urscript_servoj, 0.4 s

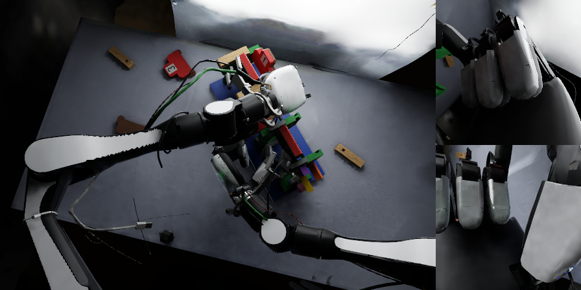R joints -30 -79 37 -107 -38 -48, 398 16 155, 62 -29 -73, -26 -95 16, 45, tips 43 108 72, 47 37 78, 26 78 11, 41 75 -2, 54 74 -18. L joints 7 -77 64 50 19 37, 504 7 175, -12 -17 -98, 68 -73 4, 12, tips 40 -90 73, 39 -51 75, 23 -72 15, 36 -75 1, 52 -72 -12. Camera 174 47 985, 24 6 -97, 25 -97 0
servoj([-0.5158, -1.3871, 0.6511, -1.8714, -0.6613, -0.8463]) # right
rq_move(134) # right
set_thumb([0.043, 0.108, 0.072]) # right
set_index([0.047, 0.037, 0.078]) # right
set_middle([0.026, 0.078, 0.011]) # right
set_ring([0.041, 0.075, -0.002]) # right
set_little([0.054, 0.074, -0.018]) # right
servoj([0.1137, -1.3457, 1.1209, 0.8810, 0.3348, 0.6470]) # left
rq_move(223) # left
set_thumb([0.040, -0.090, 0.073]) # left
set_index([0.039, -0.051, 0.075]) # left
set_middle([0.023, -0.072, 0.015]) # left
set_ring([0.036, -0.075, 0.001]) # left
set_little([0.052, -0.072, -0.012]) # left

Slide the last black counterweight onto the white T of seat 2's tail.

servoj([-0.5519, -1.4625, 0.7140, -2.0267, -0.8159, -0.7119]) # right
rq_move(119) # right
set_index([0.047, 0.038, 0.078]) # right
servoj([0.1199, -1.5494, 1.3585, 0.7342, 0.2943, 0.8262]) # left
rq_move(255) # left
